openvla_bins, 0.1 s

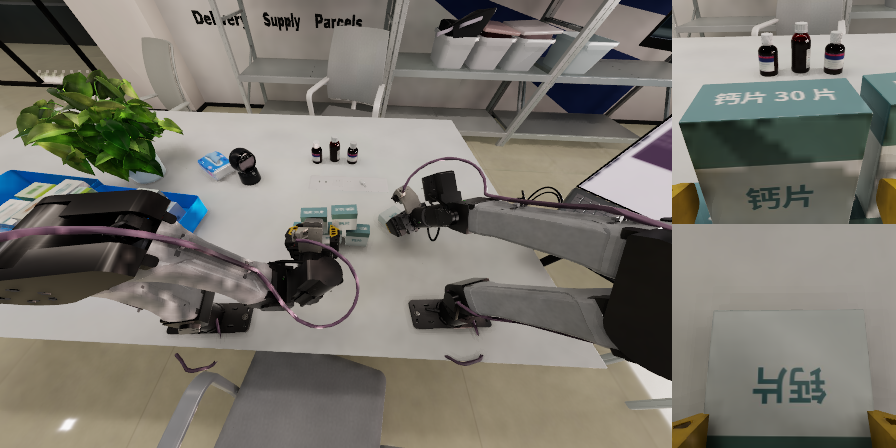R 205 -14 616, -31 4 95, 82 -49 29, 64. L -57 14 511, 3 -75 66, 100 3 -2, 79. Camera 547, 1 -58 -82

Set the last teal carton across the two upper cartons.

126 117 109 138 132 103 142 125 130 124 127 126 128 215
